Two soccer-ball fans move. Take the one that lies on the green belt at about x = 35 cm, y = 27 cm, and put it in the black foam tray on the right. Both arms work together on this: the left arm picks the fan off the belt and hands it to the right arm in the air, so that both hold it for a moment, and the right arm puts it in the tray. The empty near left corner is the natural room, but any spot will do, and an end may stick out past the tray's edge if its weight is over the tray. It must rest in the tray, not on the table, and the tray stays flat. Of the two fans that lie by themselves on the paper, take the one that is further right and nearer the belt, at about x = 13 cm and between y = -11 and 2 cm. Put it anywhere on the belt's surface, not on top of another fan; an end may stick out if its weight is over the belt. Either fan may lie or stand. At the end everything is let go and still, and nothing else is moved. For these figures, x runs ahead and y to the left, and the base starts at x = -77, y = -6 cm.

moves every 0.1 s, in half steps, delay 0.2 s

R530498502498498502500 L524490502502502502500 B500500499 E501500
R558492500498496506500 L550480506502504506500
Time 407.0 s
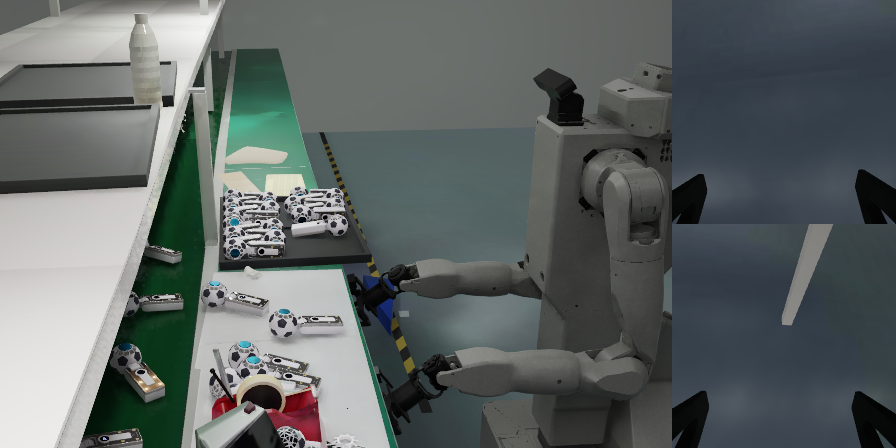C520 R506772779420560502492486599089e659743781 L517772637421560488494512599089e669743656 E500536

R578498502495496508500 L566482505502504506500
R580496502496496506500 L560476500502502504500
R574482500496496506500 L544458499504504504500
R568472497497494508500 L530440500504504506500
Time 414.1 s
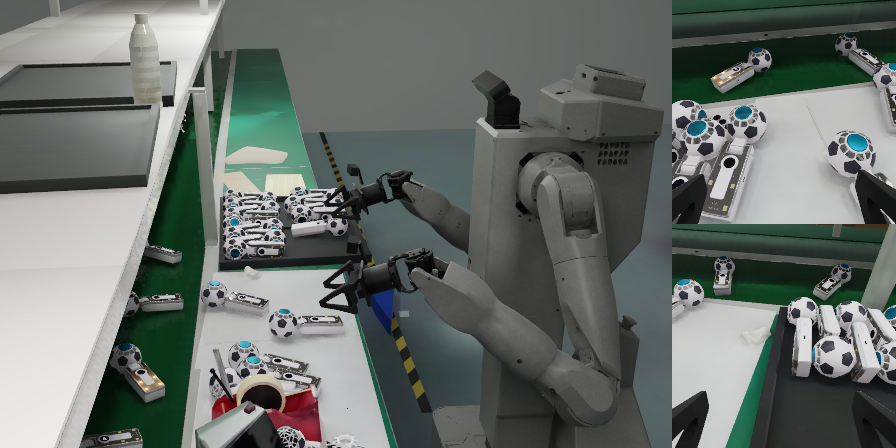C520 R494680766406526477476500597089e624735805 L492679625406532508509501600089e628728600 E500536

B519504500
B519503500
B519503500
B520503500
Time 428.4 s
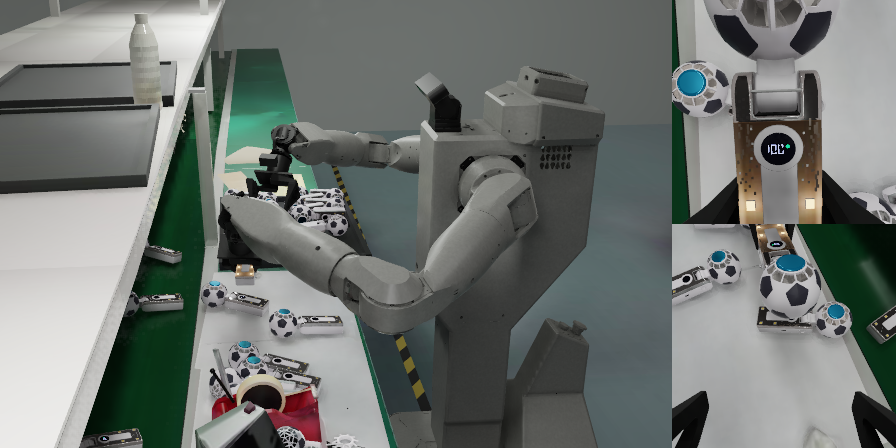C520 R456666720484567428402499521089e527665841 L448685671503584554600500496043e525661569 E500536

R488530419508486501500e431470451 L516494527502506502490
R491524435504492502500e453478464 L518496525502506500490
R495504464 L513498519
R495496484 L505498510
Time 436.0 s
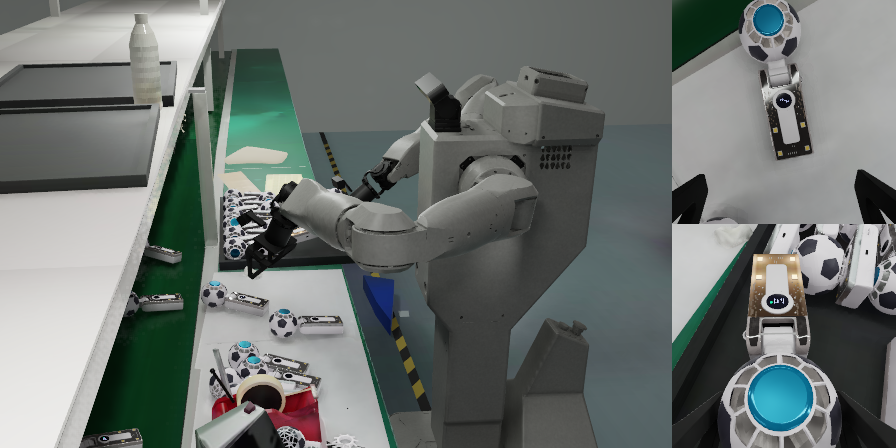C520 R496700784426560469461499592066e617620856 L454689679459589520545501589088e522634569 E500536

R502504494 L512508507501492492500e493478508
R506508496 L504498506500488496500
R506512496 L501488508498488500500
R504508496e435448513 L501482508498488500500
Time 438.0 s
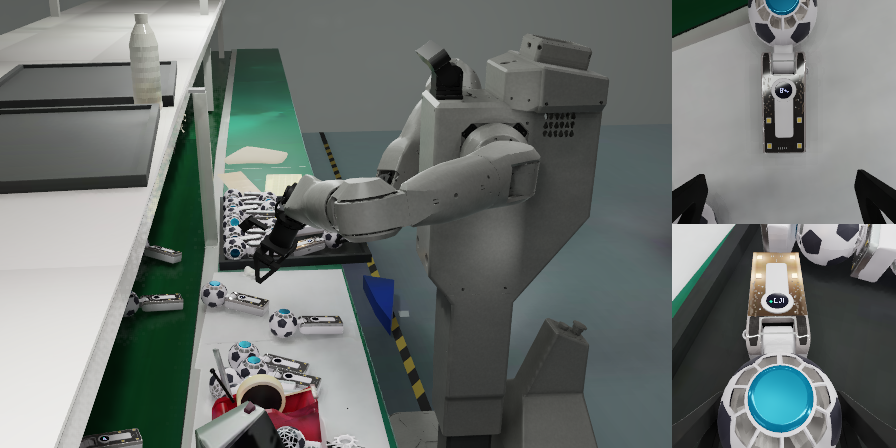C520 R497709783427561469460500592066e596608861 L457692680459591512529501596088e516622575 E500536

L504508500
L504506498e504512496
Le504512496
Le502510496
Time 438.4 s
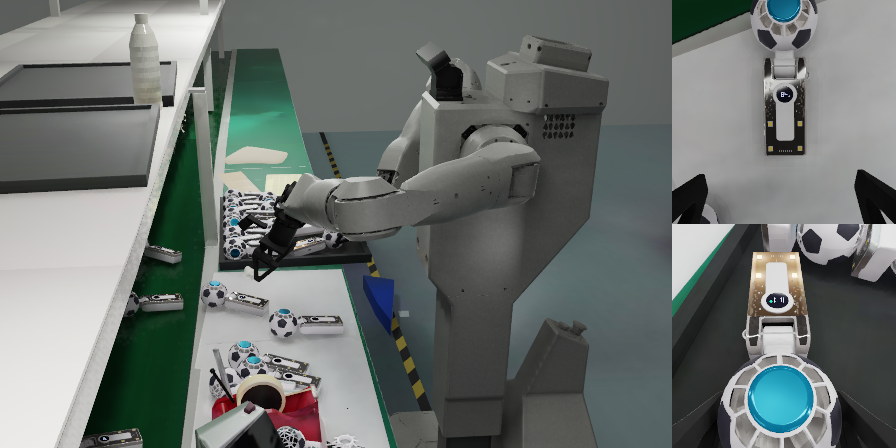C520 R497709784427561469460500592066e596608861 L456692681459590512529501596088e516621575 E500536

R500500500500500500524 L490528505500502500486
R500500500500500500524 L477554510500502500486
R500500500500500500521 L482552505500500498493e497574510
R508472505500500500505 L489548507e506586506
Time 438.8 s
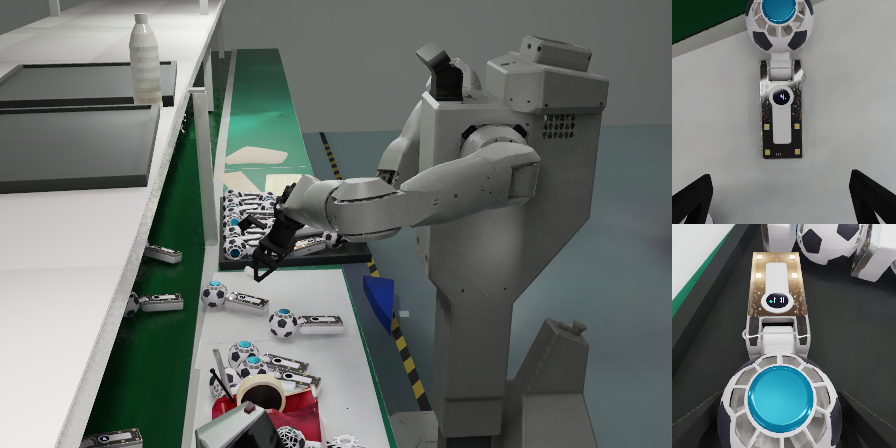C520 R497709784427561469460500592076e597607861 L455694681459590513530500595078e516623575 E500536

R517444509e533438486 L489550509e507584509
R521432516e546424481 L486564501e503572512
R514440521 L492562499
R503442518 L494544504498502498500
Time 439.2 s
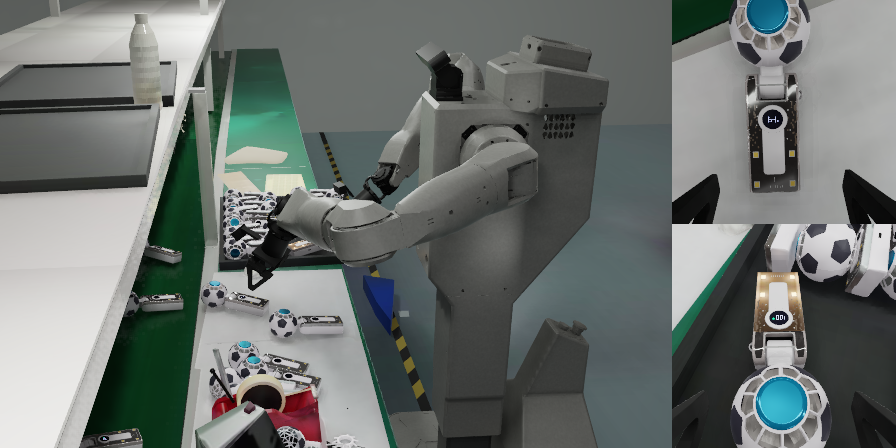C520 R498701784427560468460500592088e600602860 L451702684458590514530499595074e515634578 E500536

R485434515 L487524509
R489458509 L490512505e506536506
R491470507 L494512500e510540503
R490470505 L502524498
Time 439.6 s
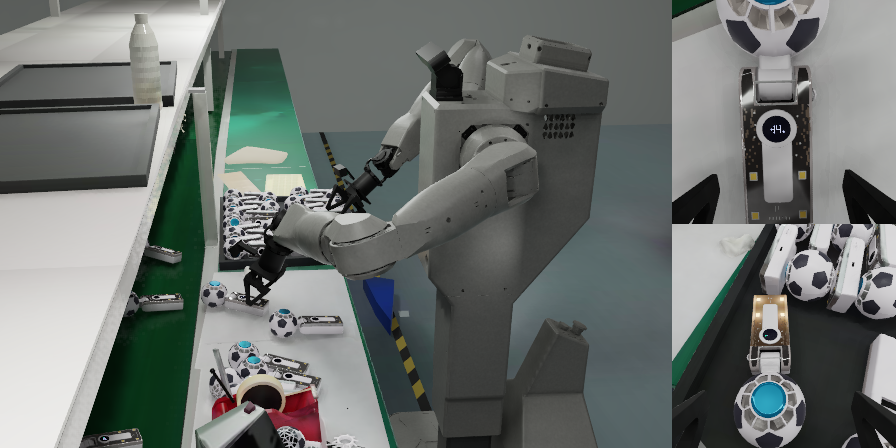C520 R498690787427561469460500592088e607592856 L449709684459590513531500595074e515641579 E500536

R486466505 L502526496
R490472505 L494512498
R492480503 L494506500
R494484502 L496504502
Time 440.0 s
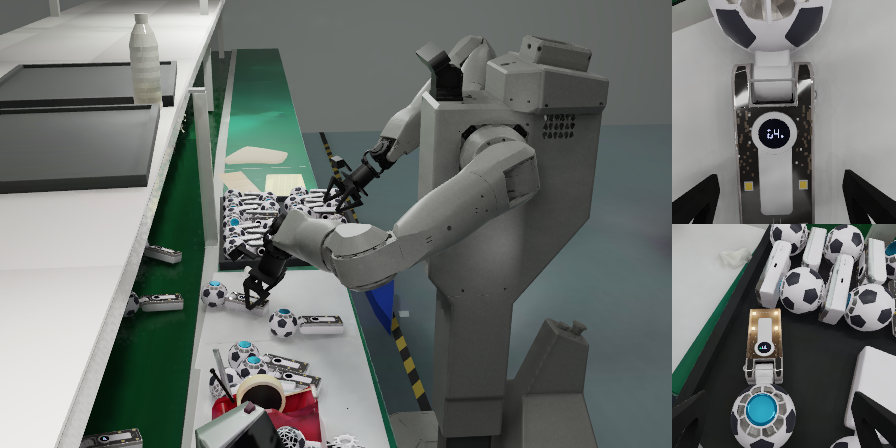C520 R496684788427561469460500592088e610590855 L449713684460591513530500595074e516646580 E500536

R494484502 L496504502
R494484502 L494504500e504516502
R494484502 L496506500e504518502
R496486502 L500510500
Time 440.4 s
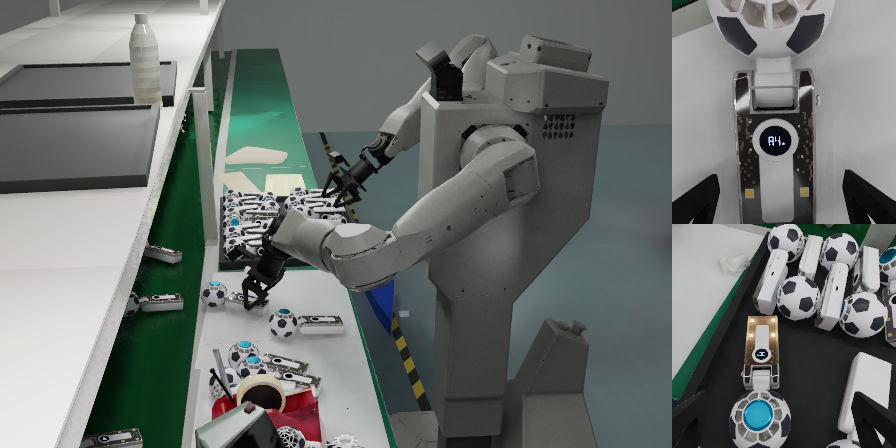C520 R495681788427561469460500592088e611589855 L448713684460591513531500595074e516646580 E500536

R498492502 L500510498
L498504498
hold
L498502498
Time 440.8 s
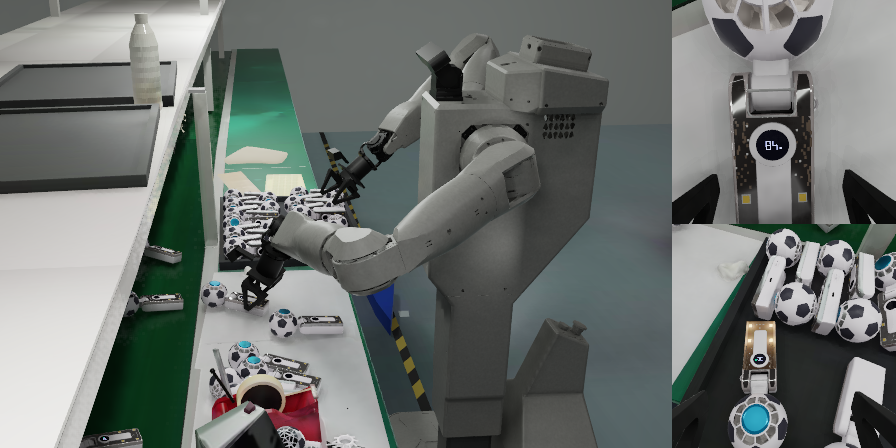C520 R494679788427561469460500592088e612589854 L448714684460591513531499595074e516648580 E500536

L498502498
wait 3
L500502500500500500460
L500502500500500500460
L500500500500500498460
L500500500500500498460
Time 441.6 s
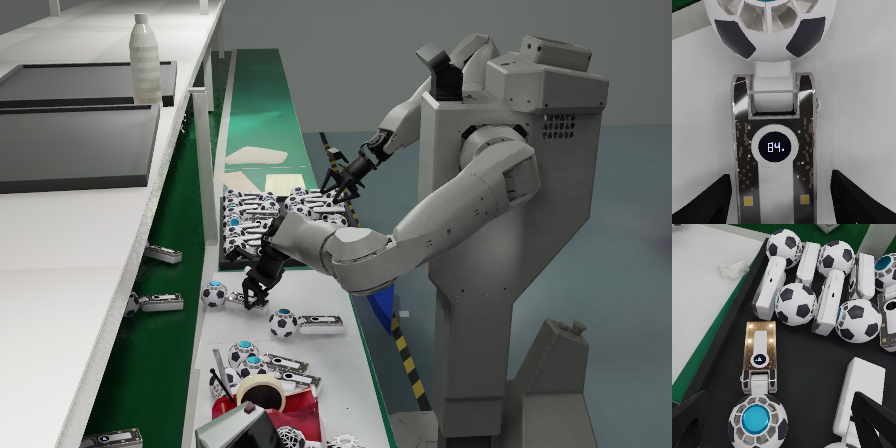C520 R494679788427561469460500592088e613589854 L448714684460591513530500595051e516648580 E500536

L500500500500500500460
L500500500500500500460
L491454491500504500490
L479408484500506500490
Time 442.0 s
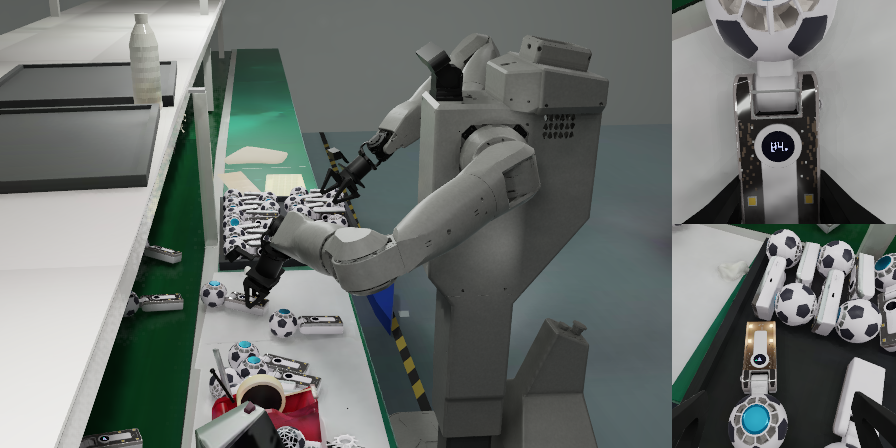C520 R494679788427561469460500592088e613589854 L448714684460591513531500595043e516647580 E500536

L460388473502522502490
L437388459501532508490
L434428443500530506490
L438458441498526504490e512452477
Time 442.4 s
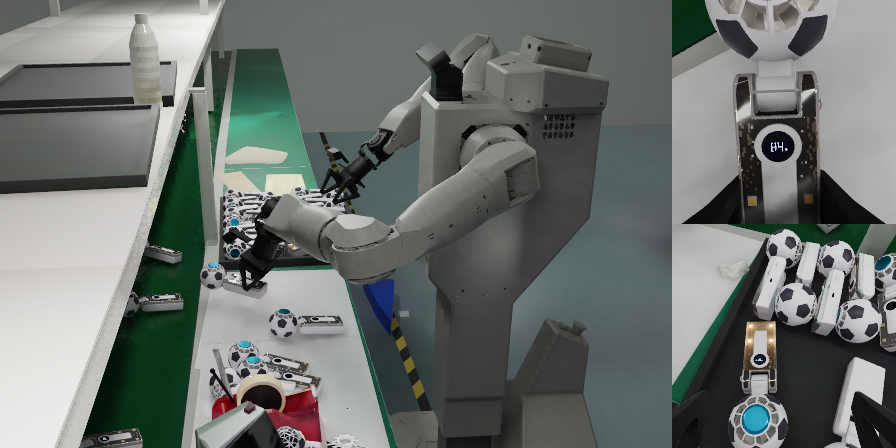C520 R494679788427561469460500592088e613589854 L445699684464591519544498590043e516641578 E500536

L451476452498522500490e505448484
L444476450498524502490
L429466453502526506490
L430472449500524506490
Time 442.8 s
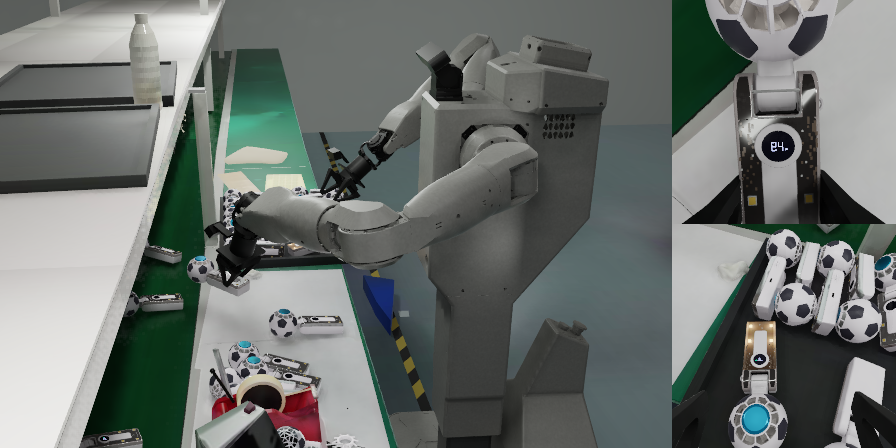C520 R494679788427561469460500592088e613589854 L437695674470592526562498579043e518632574 E500536

L432482447500526504490
L432490445500528504490
L433492451500526504490
L433494453500528504490e485506515
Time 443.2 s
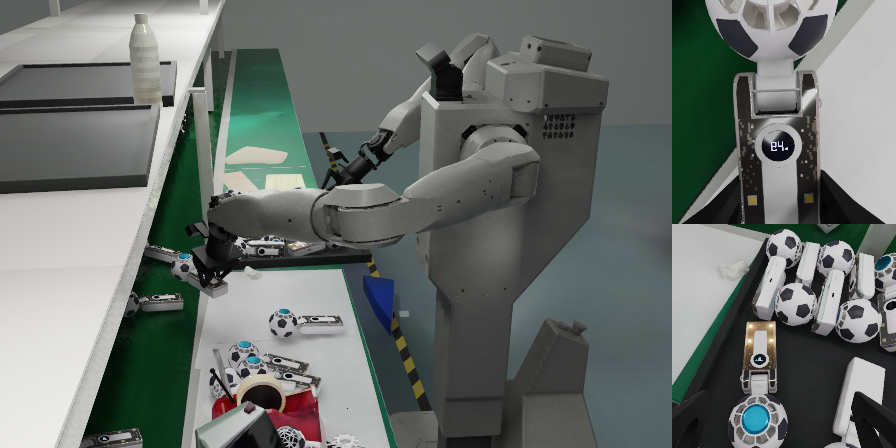C520 R494679788427561469460500592088e613589854 L425692664474591532574498567043e517624574 E500536

L431492457500528506490e483520519
L443506464502524504490
L455538459498516500490
L456542467500512500490e482540525
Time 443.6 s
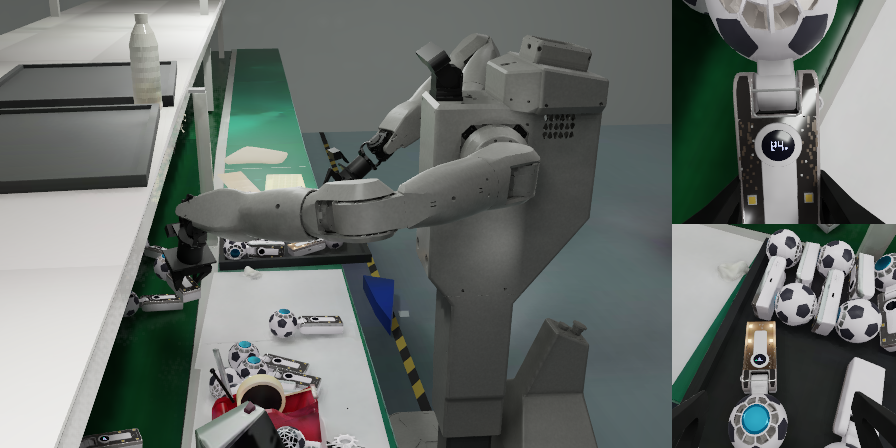C520 R494679788427561469460500592088e613589854 L413690655479591537586500551043e514623577 E500536

L450536472502512500490e480554529
L469526484502508500490
L483550483
L486552493e497554516
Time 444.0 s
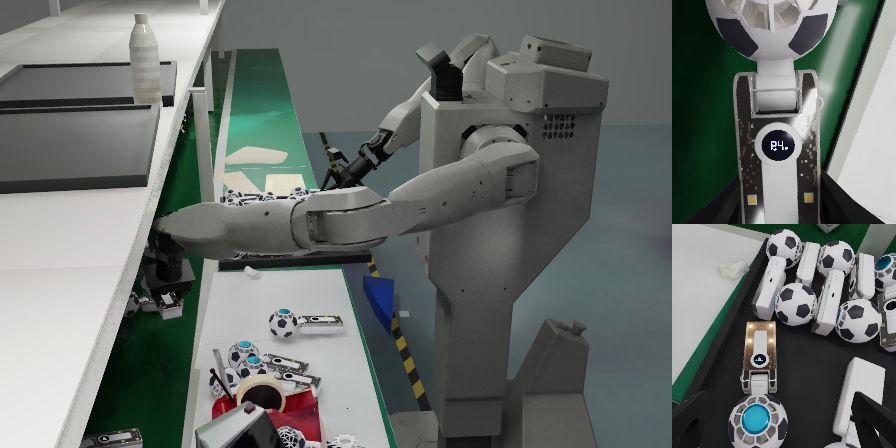C520 R494679788427561469460500592088e613589854 L404698647482591538591500543043e511629581 E500536

L479548488e499564518
L488540495
L500544496
L500534498
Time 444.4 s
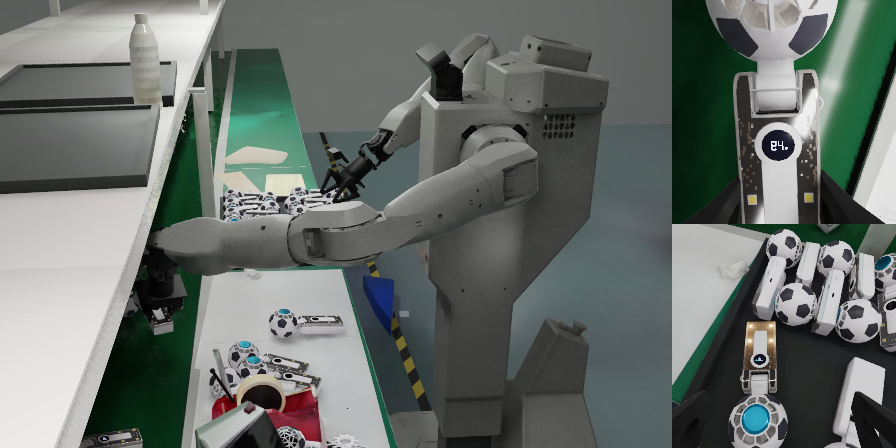C520 R494679788427561469460500592088e613589854 L400705644482591538591500542043e509637584 E500536

L494518502e503534508
L492510501e503534508
L498518502
L504526498
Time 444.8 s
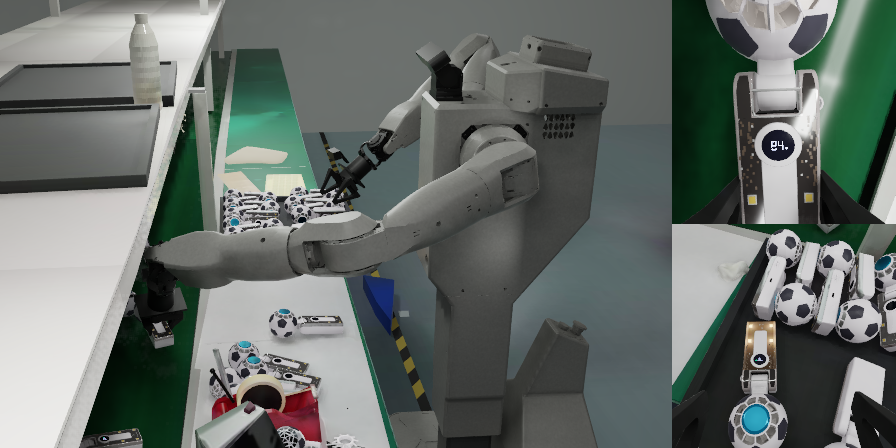C520 R494679788427561469460500592088e613589854 L400711644482591537591500542043e509642586 E500536

L500518502
L496512502
L494504502
L496500502e504514502
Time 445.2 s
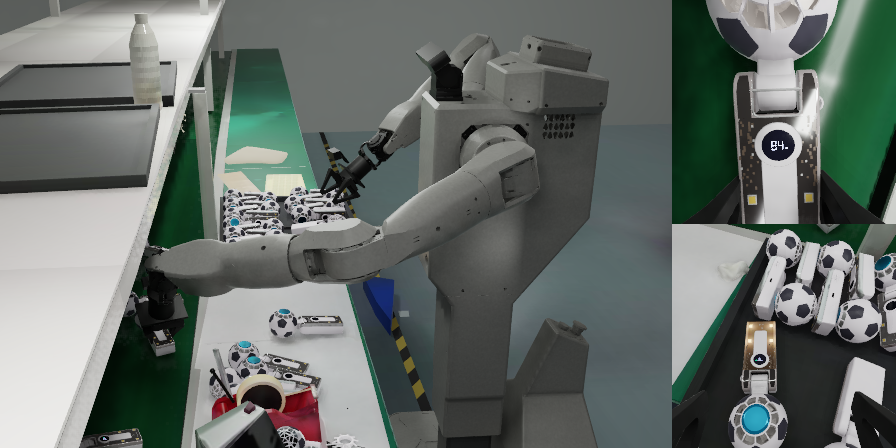C520 R494679788427561469460500592088e613589854 L400717643484591538591499542043e510646587 E500536

Le504514500
hold
L504504502
hold
